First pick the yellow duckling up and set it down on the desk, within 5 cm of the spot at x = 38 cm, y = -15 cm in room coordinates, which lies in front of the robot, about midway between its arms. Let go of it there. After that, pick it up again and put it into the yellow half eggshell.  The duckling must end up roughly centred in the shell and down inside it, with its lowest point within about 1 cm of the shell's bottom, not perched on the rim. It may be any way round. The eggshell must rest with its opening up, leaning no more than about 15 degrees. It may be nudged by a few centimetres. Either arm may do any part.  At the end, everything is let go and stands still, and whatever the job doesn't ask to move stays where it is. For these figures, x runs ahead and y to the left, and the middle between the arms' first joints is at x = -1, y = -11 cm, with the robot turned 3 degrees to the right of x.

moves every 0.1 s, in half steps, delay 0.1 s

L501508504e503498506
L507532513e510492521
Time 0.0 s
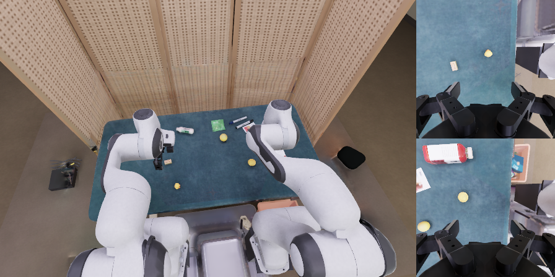C555 R558726387499600499510499400085e569641270 L436726378499600499507499400085e445641262

L513568524500498503500e523482545
L522612532e535474576
L525656532e542466604
L524686521497496503500e541466628
L521700507496494501500e532468642
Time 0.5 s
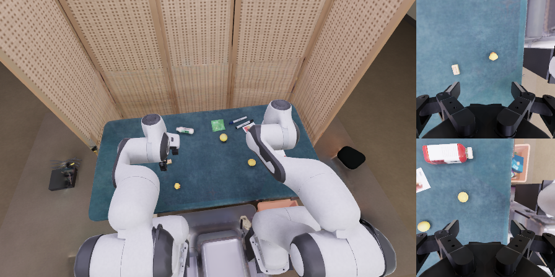C555 R558726387499600499510499400085e569641270 L439737382498600501508501400085e448638267

L520700488496494499500e521476648
L518686473497494497500e510482646
L518666464499494496500e497490636
L518638459500494494500e488496619
L515606462501494493500e485500596
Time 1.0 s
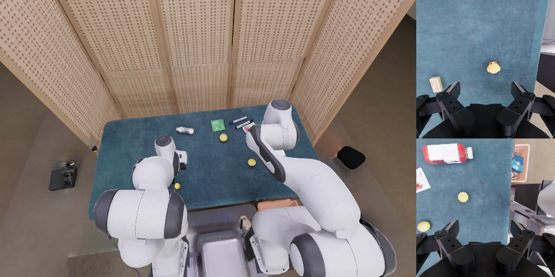C555 R558726387499600499510499400085e569641270 L443771381497600500511500401085e453634291

L511572472500496494500e484502568
L505540483e488502541
L503520494
L500510500
L500506500
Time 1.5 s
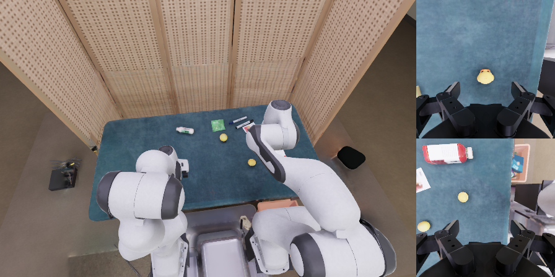C555 R558726387499600499510499400085e569641270 L445784375500600499514499401085e451634303

L499506499
L499506499
L500506497
L500506497
L500504497
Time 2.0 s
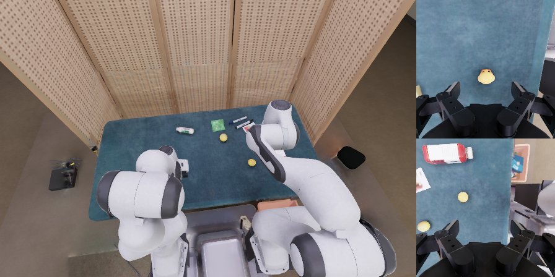C555 R558726387499600499510499400085e569641270 L445785376500600500514500401085e451634303

hold
hold
hold
hold
L500512500500500500479
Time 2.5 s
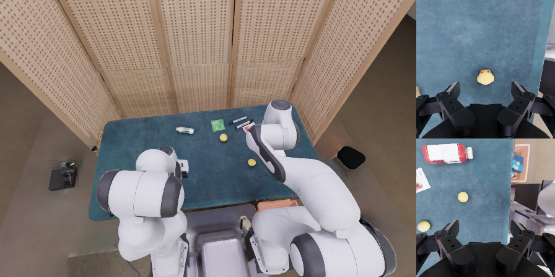C555 R558726387499600499510499400085e569641270 L445785375500600499514499401085e450634305

L501524499500500500479
L501534499500500500482
L501538499500500500490
L503536500
L506532500
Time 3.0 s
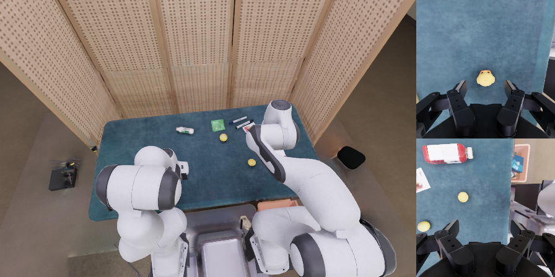C555 R558726387499600499510499400085e569641270 L444789375500600501513501401064e448635309

L507528501
L506524503
L506524503
L504520504
L501514504
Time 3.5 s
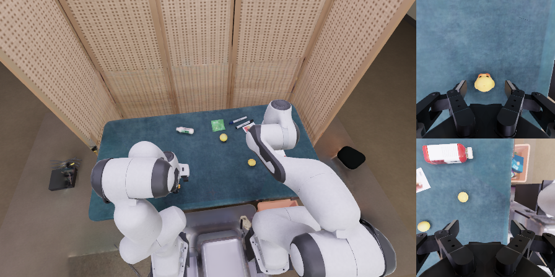C555 R558726387499600499510499400085e569641270 L445793375500600501512501401064e442636316

L500508506
L497504509
L496502507
L496502507499496501482
L497502506499496501482
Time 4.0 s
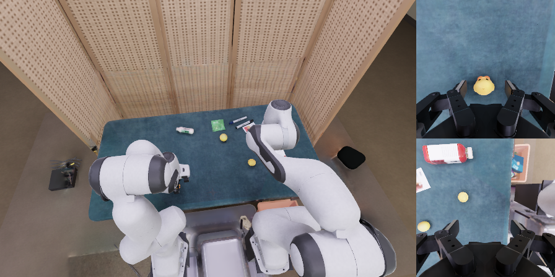C555 R558726387499600499510499400085e569641270 L446795375500600501513501401062e440636318

L500502503497498500460
L501502501497500500460
L503500497497500500460
L501500496499500501464
L500500497499500501471
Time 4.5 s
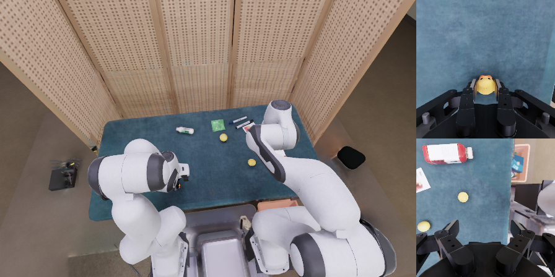C555 R558726387499600499510499400085e569641270 L445795376500600500514500401028e439637320

L500500497500500500471
L500500497500500500471
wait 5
L504482499
L510464501
L538438512
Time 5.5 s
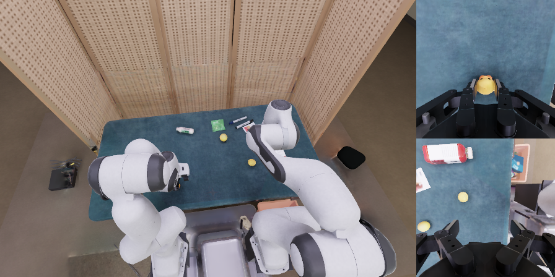C555 R558726387499600499510499400085e569641270 L446795376501600500516500401028e440636318

L560416524501506504490
L574418535503508506490
L581430539504508507490
L579444537503504506490
L557464524
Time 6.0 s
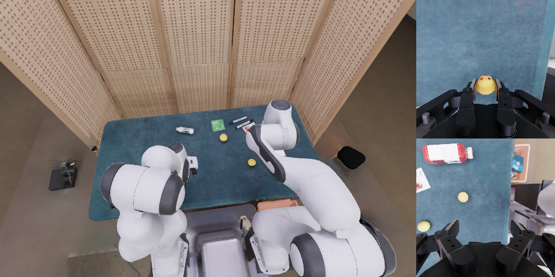C555 R558726387499600499510499400085e569641270 L457785380502600499514499401028e451635308

L558476526
L564484528
L577486532
L566490530
L569498533
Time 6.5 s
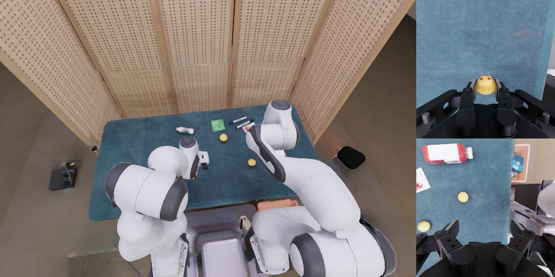C555 R558726387499600499510499400085e569641270 L472780385500600500514500401028e453635307

L569504535
L579510540
L567510534
L571518535
L574528535
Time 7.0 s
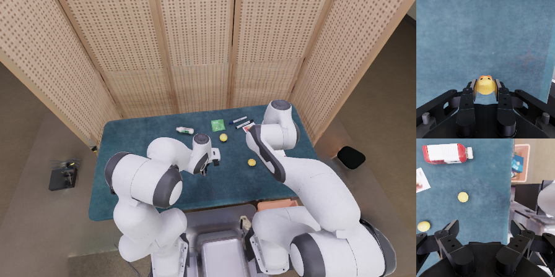C555 R558726387499600499510499400085e569641270 L485780391499600501513501401028e449636317

L578532534
L567530528
L551538524
L534542522
L523542519
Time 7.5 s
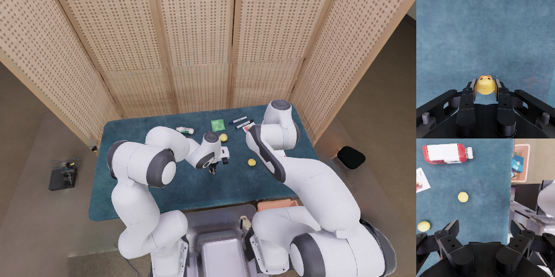C555 R558726387499600499510499400085e569641270 L497785395500600500514500401028e444641331

L519538518
L517532517
L514522517
L510518515
L507516515
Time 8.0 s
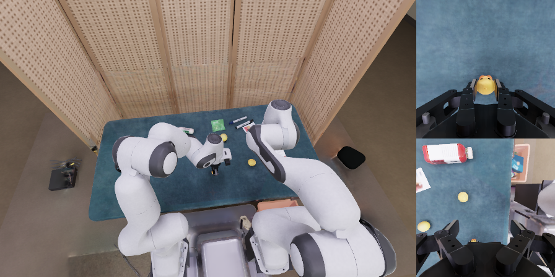C555 R558726387499600499510499400085e569641270 L499791395500600498514498401028e443646339

L505516515
L506518514
L506514514
L506508514
L506504514
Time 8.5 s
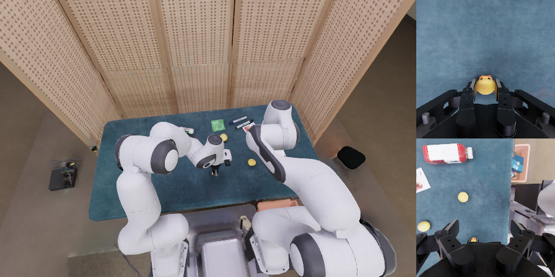C555 R558726387499600499510499400085e569641270 L500795396499600498514498401028e443648342

L506500514
L506498514
L504498513504500499525
L503498511504500499525
L502500507503500500525
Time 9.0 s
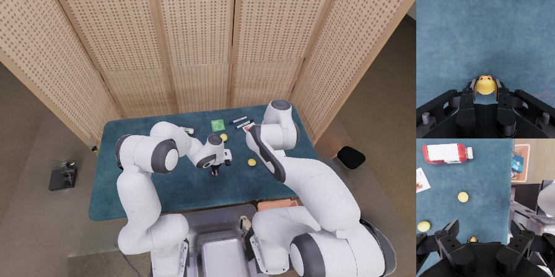C555 R558726387499600499510499400085e569641270 L500795397500600499514499401032e443648343

L500500503503500500519
L500500500500500500511
hold
hold
hold
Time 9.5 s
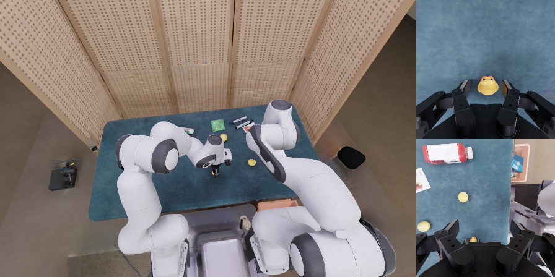C555 R558726387499600499510499400085e569641270 L500795397500600500514500401054e443648342

L499480499
L497462497
L486434495500500500507
L470410491500502503507
L454404484500504506506
R490508502 L432408473502504507500
R480516503 L416416463500504508500
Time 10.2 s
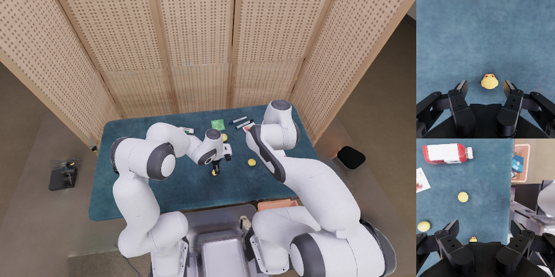C555 R558726387499600499510499400085e569641270 L501784399504600499516499401061e443643335

R472524503 L403424457502504510500
R473524505 L417448462503504511500
R458540506 L410458461504506513507
R442552508 L406462457502506513507
R429564510 L396462455500504508505
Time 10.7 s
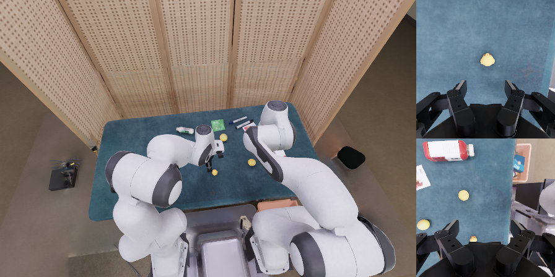C555 R554728388500600499511500401085e569640272 L490773396504600500516499401066e450636314

R442554505 L413468466500504508500
R439558508499500501500 L410470466502504507500
R435562510 L413472463500504506500
R425568511 L406472457
R441556507 L426478462
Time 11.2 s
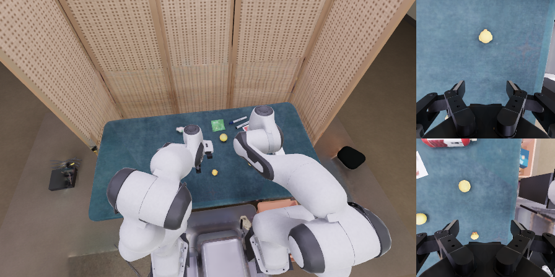C555 R544737390500600500512500401085e568638278 L475768392502600500515499401069e457635300

R438560507 L423478462501502504508
R434562508 L421476460500504503508
R425568511 L411476456500504503506
R439558505 L430480463
R438560507497502500500 L431480465
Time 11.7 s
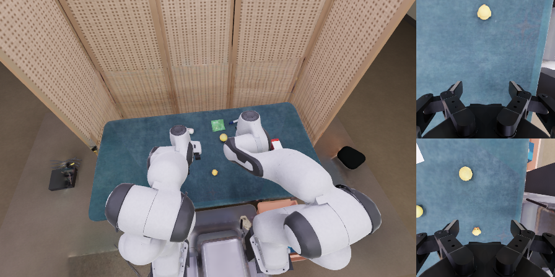C555 R533746392500600500512500401085e566635287 L460764389500600500515500401077e459635292

R432562510 L434480464
R424568513 L424478463
R437554511 L441484469
R432558513499502501500 L450486471499502499508
R430562516 L461490474497502500508
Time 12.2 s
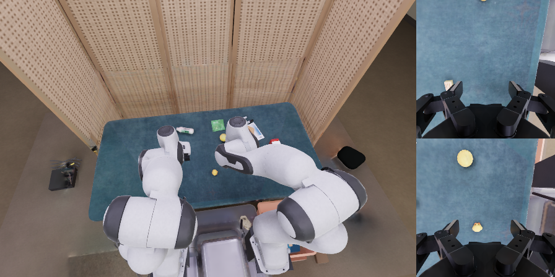C555 R523755392501600500513500401085e563634298 L448761387500600501515501401077e460636286

R423568517 L463490475497504500506
R439556514 L470492477
R441562512 L477496478
R441568515499500499500 L484498479
R437574517 L490498479
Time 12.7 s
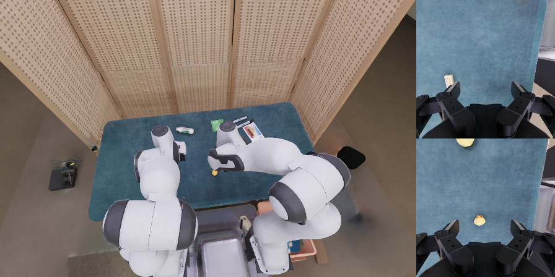C555 R512764394500600500512500401085e558634310 L444759386501600501515501401084e460636285

R445564514 L490498479
R452564512 L490498479
R462560511 L491498483
R468556511 L494498489
R470550508 L497500494
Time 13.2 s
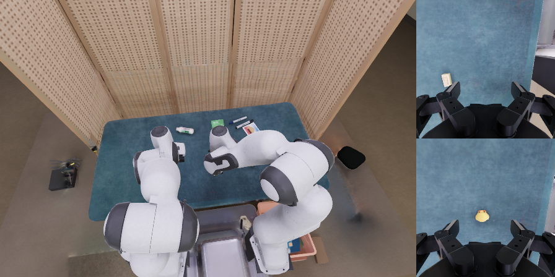C555 R505774395500600500513500401085e555636322 L443759384500600500514500401084e461636284

R472544506
R475536506 L504502501
R480532506500500500500 L506502503e510502501
R485530505 L506502503e510502504
R487530504
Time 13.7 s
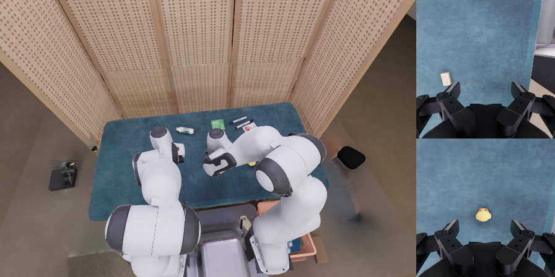C555 R502780396500600500513500401085e553638329 L443759383500600500513500401084e462637282

R487530504
R489528503
R490522504
R492518503
R493512504
